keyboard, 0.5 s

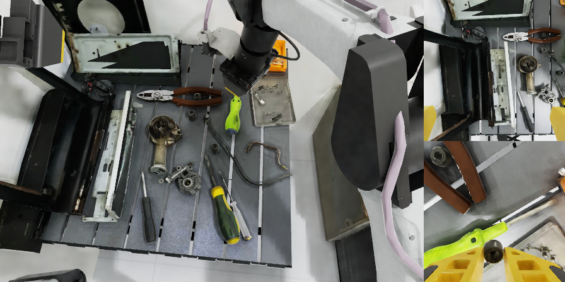R 35 500 385, -17 98 10, 61 3 79, 14. L -244 245 251, 6 89 46, 99 -2 -11, 94. Camera 555, -4 89 46, 100 5 0

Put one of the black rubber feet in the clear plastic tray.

R> d28 f3 s38 k1 e19 l1 x14
